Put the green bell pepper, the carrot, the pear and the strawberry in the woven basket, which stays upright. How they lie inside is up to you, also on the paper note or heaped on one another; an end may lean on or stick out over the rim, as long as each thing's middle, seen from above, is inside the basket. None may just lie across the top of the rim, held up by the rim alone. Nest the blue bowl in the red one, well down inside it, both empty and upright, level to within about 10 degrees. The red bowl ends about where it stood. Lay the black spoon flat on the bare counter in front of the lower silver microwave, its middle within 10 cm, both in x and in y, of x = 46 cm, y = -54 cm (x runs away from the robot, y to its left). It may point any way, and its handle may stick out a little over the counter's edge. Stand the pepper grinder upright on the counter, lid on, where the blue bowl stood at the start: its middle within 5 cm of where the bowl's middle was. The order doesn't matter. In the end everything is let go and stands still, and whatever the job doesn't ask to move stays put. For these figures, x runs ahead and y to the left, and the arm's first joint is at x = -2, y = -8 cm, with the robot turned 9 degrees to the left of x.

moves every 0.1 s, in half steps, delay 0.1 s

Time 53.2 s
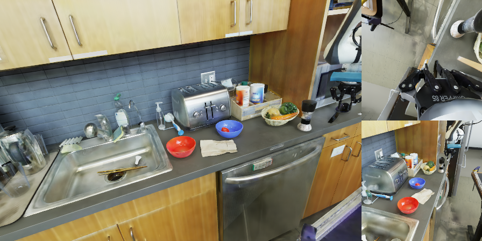C525 R684600444503600499436502577035e640462362

R319414362502504504506
R308422379501504506506
R299434405499504504508
R298444426
R301462453497506500507
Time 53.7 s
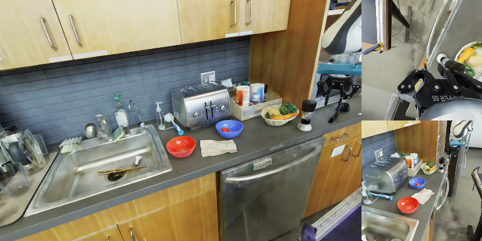C525 R651586428500600501436500577043e637452333

R305478471498506499500
R311496490496506499507
R313510504496506499500
R319524523494508501507
R322536540494508498500
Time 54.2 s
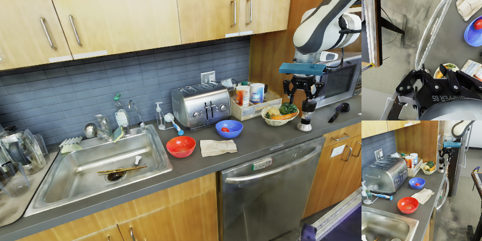C525 R614582427500600502435498576053e633452328

R323550556494508498500
R324560564494508498500
R322570570496508499500
R324574574496508499500
R328578575496508499500
